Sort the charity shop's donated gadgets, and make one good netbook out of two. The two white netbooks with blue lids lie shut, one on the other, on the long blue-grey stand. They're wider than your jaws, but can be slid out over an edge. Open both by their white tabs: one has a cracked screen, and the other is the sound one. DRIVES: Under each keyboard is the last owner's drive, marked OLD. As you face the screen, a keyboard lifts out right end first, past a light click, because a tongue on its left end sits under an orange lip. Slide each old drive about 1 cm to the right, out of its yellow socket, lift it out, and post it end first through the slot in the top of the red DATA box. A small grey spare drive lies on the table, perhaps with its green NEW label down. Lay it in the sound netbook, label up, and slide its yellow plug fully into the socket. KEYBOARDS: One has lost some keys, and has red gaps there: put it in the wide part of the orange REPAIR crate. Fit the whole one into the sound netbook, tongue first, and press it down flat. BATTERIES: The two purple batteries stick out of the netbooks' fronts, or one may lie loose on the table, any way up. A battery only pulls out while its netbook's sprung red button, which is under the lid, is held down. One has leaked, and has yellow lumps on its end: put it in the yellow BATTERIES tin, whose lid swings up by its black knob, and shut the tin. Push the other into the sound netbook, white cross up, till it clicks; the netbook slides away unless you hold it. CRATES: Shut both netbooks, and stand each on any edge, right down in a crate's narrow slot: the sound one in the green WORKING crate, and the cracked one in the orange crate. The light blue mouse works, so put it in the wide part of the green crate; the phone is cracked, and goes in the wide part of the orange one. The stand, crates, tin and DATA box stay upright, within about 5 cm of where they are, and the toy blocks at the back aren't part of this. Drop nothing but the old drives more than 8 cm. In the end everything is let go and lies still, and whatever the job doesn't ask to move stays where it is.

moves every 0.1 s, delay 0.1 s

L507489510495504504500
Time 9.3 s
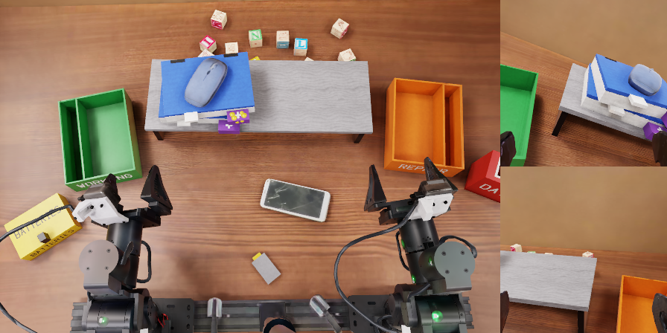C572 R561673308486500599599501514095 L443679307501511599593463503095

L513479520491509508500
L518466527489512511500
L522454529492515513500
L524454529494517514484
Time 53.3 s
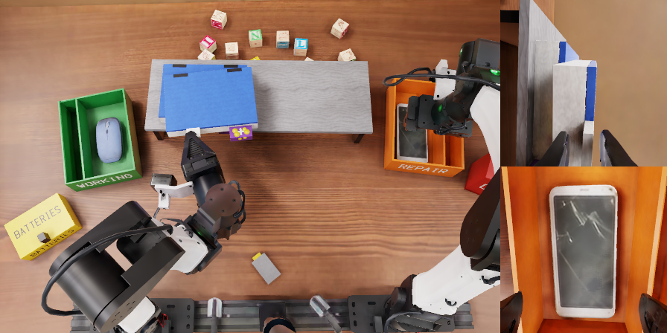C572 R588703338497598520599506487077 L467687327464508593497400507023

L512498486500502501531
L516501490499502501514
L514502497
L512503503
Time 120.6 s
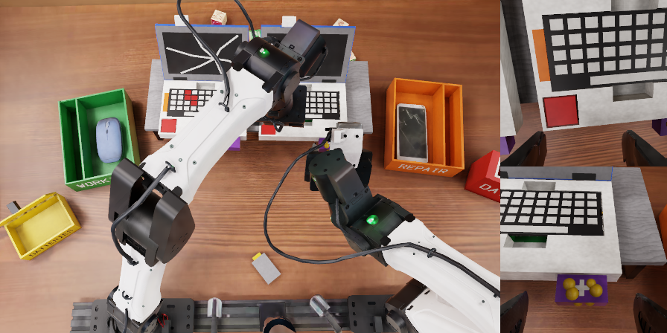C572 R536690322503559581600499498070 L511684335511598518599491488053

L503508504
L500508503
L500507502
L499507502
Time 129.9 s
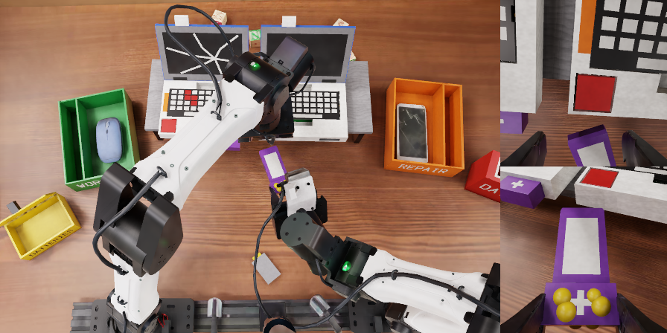C572 R509701305465549580593505537044 L502689329505599514599494508057

R451511489501471497490 L462483482498472493506
R448507490502470498490 L463484482498472493500
R444501492503470500490 L465486482497472493500
R442499493504470501490 L466487482497472494500
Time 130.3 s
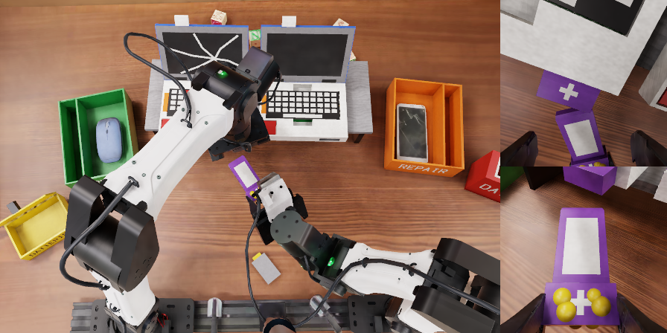C572 R497706303448550570581503558044 L489691322501600507593497535065

R443499493504470502490 L466488481497472494500
R445500493504470502490 L466489481497473494500
R460499493503477502490 L478486487500480494500
R475496495502484502490 L481486489500482494500
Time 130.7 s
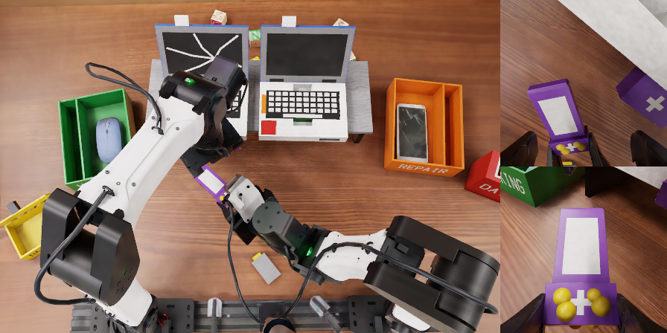C572 R481708302432548556564501577044 L477693316500600500581500559065

R486494498502490502490 L482487489500483494500
R489493501502493502490 L480489488499483495500
R491493503502495502490 L488487493501488495500
R492493503502496502490 L491486494502489495500
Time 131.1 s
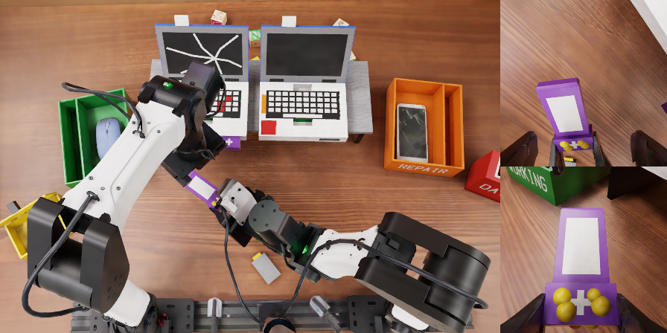C572 R478708300428547550557501582044 L471694313501600495570503571065

R494494503501497502490 L491486494503490496500
R497497502 L489486494503490496500
R499499501 L490486495503491496500
L491487496503492496500
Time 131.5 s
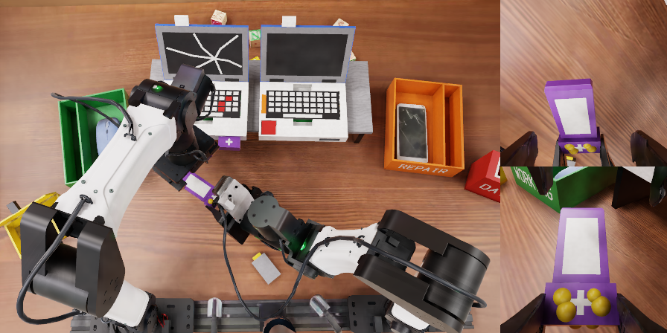C572 R477706301425546549555501584044 L468695311502600492564504577065

L492487495503492496500
L493487495503492496500
L493486496503493496500
L496486498504494497500
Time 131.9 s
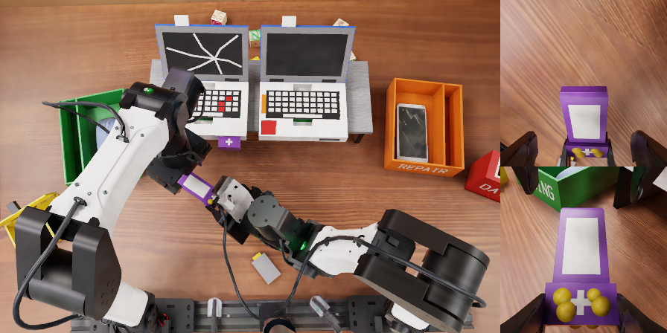C572 R477706301425546548554501584044 L465695309503599491559506580065

L498486499504496497500
L499485500505497497500
L499485500505498497500
L499485500505498497500
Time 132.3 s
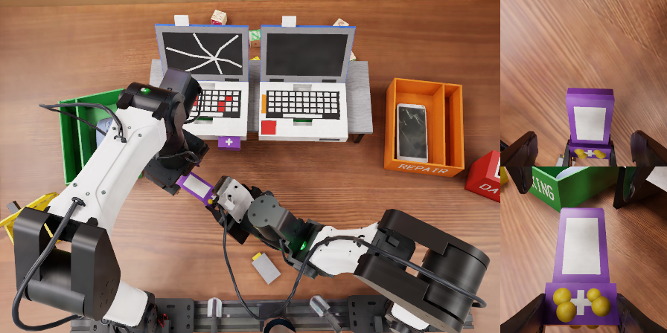C572 R477706301425546548554501584044 L464695309503599490557506582065

L499485500505498497500
L500488501504498497500
L500493501502498498500
L501498500
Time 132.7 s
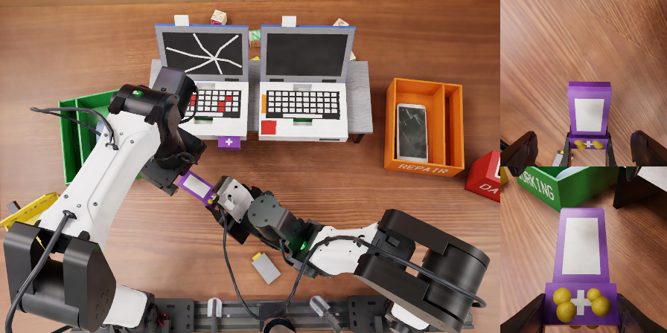C572 R477706301425546548554501584044 L464692309506600494556502583065

hold
hold
L501505501
L502512500
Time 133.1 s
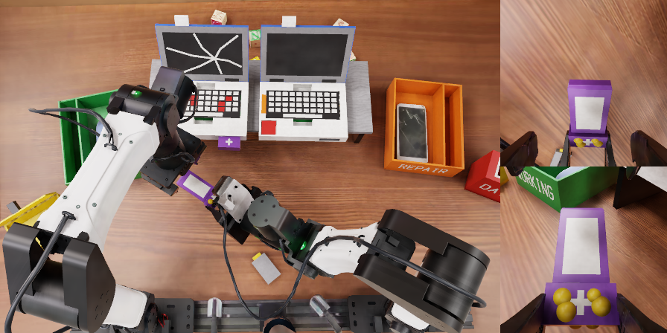C572 R477706301425546548554501584044 L464692309506600493555502583065

L502518498499500499500
L503520499
L504519499
L503518499
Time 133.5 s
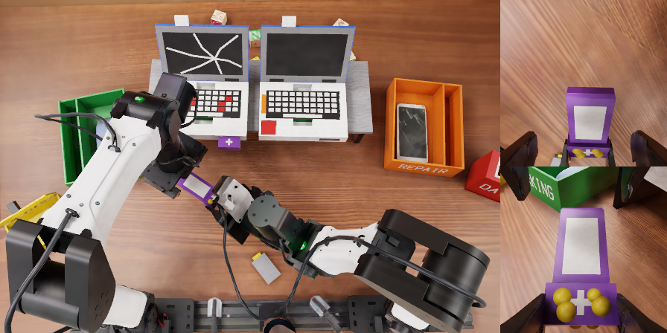C572 R477706301425546548554501584044 L464696308507600494555501584065

L503517498
L503514498
L503514498498501500500
L503514499
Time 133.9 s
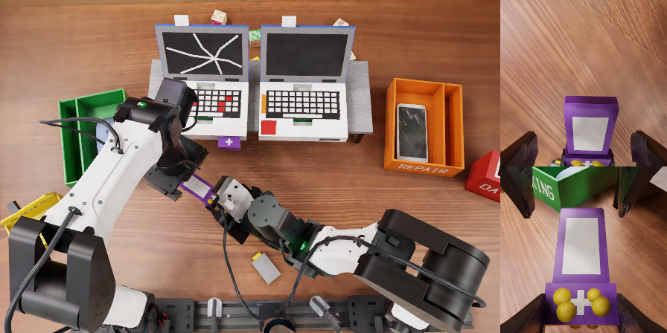C572 R477706301425546548554501584044 L465699308508600495554500584065

L503516498
L504517498
L503515498
L503513498497501500500
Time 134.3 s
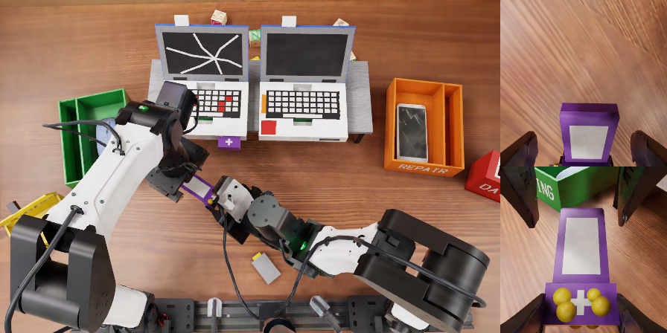C572 R477706301425546548554501584044 L465701308508600495554499584065

L502511498497501500500
L502511498497501500500
L503510498497502501500
L502510498497502501500
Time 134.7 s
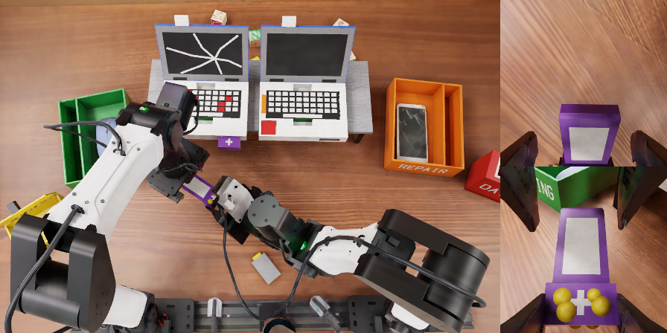C572 R477706301425546548554501584044 L465702308509599495554499584065

L501508499
L501505499
L501502500
hold
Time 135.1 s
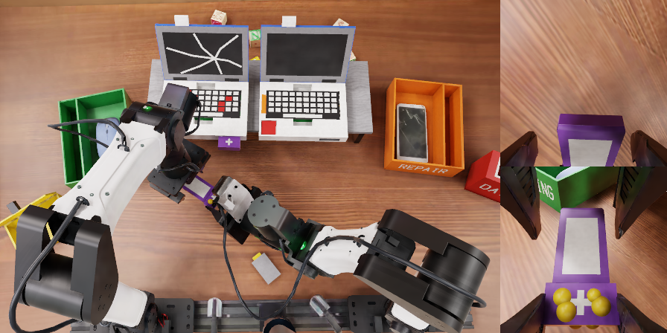C572 R477706301425546548554501584044 L465704308509599493554501584065

hold
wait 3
L500500500501500500460
L500500500501500500460
L500499500500500500460
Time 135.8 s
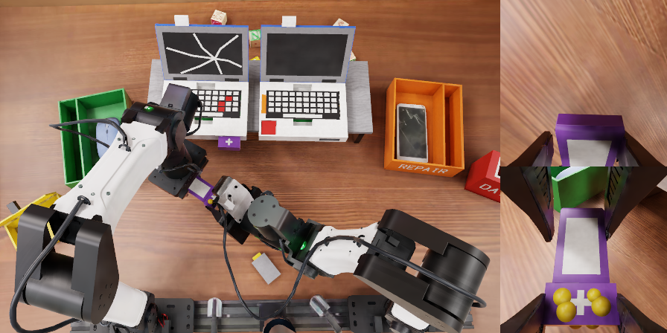C572 R477706301425546548554501584044 L466704308509599493555501584041

L499499499500500500463
L499499499500500500463
L499499499500500500463
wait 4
R500500501500501500530
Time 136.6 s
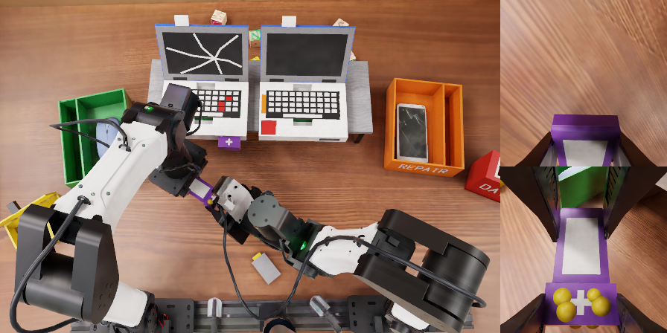C572 R476706300425546548554501584044 L466704308509599493555501584038

R500500500500501500530
R500500500500500500525
L500498502
L501498502
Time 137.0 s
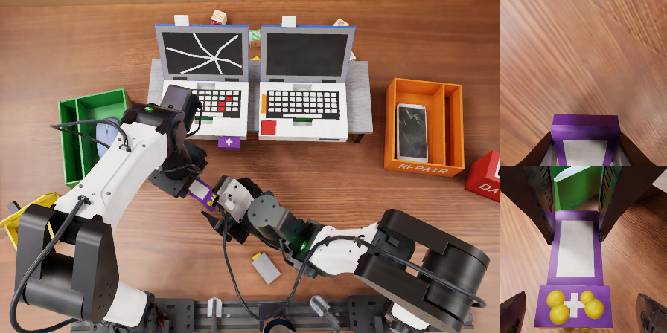C572 R477706301425545548555501584073 L465705307508599492555502583038

L501498502
R506497495 L500498502
R512493491 L500498502
R516491489 L501498502
R515495489 L501498502
R514500489 L500498502
R515504489498500497500 L500498502
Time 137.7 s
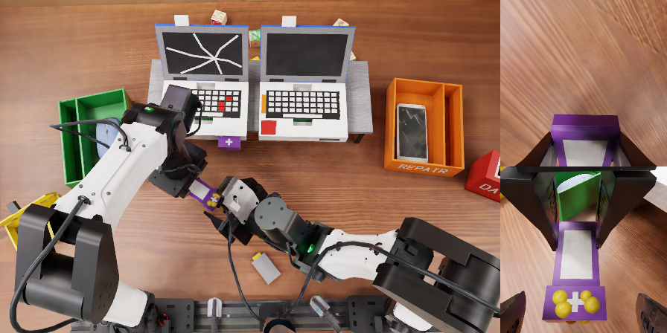C572 R479702300424543549555501584073 L465705307508599492555502583038

R515502489 L501498502
R514501490 L501498502
R514501490 L500498502
R514503489 L500498502
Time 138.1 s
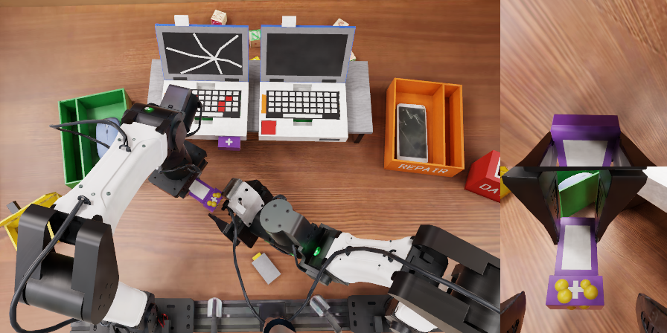C572 R481701298424543549555501584073 L465705307508599492555502583038

R514503489 L501499502
R511505491 L501499502
R509506492
R508508493
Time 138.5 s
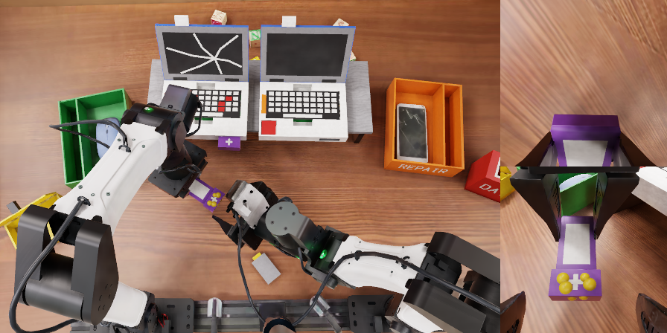C572 R483699297424543549555501584073 L465705308509599493555501583038

R508508493
R508508493
R508508493
R506505495
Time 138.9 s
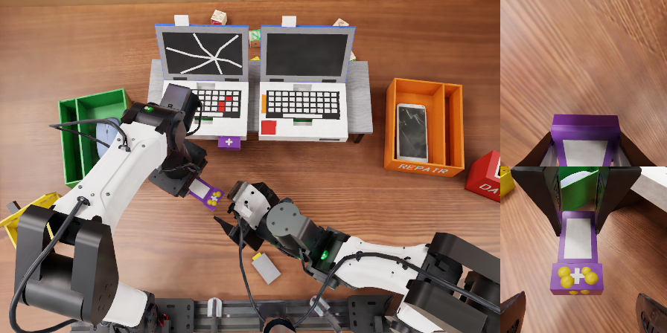C572 R484700297425544549555501584073 L466704308509599493555501583038

R503502497
hold
hold
hold
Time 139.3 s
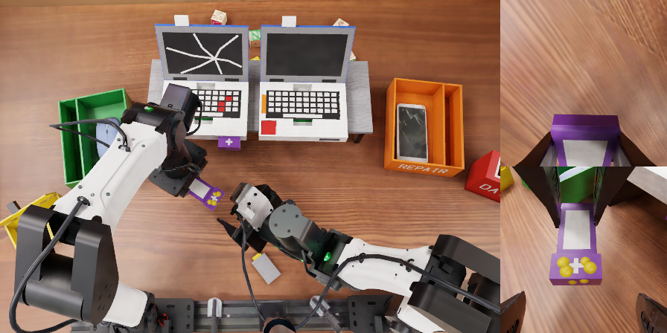C572 R485701296426545549555501583073 L466704308509599493555501583038

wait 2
L483490493502492501490
L466479487504485502490
L453471481505479503490
L448473476504477505490
L452483476502478505490
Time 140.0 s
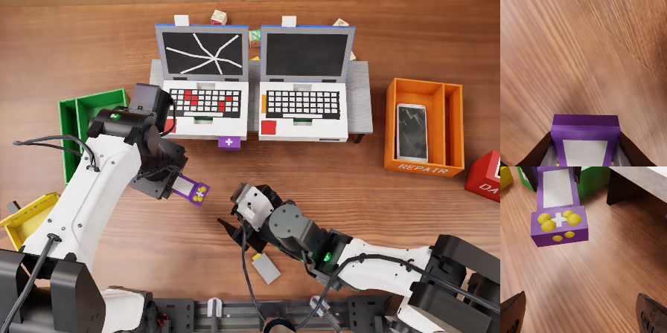C572 R485701296426546549555501583073 L456695306510600502542494591038

L456489476501479505490
L465496479499484504490
L464500479499485504490
L462504478498485503490
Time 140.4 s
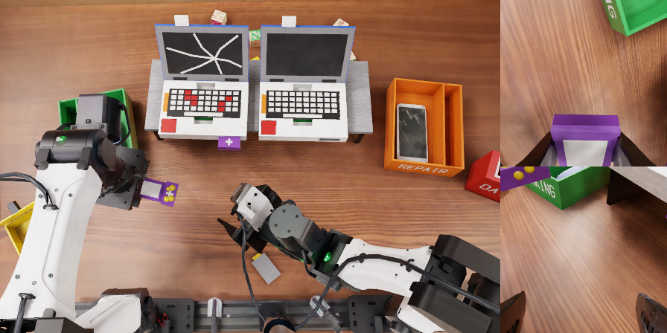C572 R485701296426546549555501583073 L443687302505599510521489597038

L459505476498485503490
L460507476499486503490
L460509475499487503490
L463510475499489503490
